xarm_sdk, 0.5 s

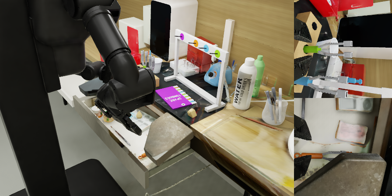R 163 -225 -67, 49 -17 -85, 4 -97 22, 32. L 377 66 92, 91 34 -25, 35 -94 0, 28. Camera -380 -1075 737, 49 70 -52, 81 -58 -1
right.set_servo_cartesian([163.4, -225.5, -67.4, 165.3, -27.9, 9.6])
right.set_gripper_position(287)
left.set_servo_cartesian([377.4, 65.6, 91.8, 179.5, -75.2, 20.9])
left.set_gripper_position(253)

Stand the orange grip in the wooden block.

right.set_servo_cartesian([142.7, -239.7, -96.6, 163.1, -27.0, 9.7])
right.set_gripper_position(288)
left.set_servo_cartesian([377.4, 65.6, 91.7, 179.4, -75.2, 20.9])
left.set_gripper_position(255)
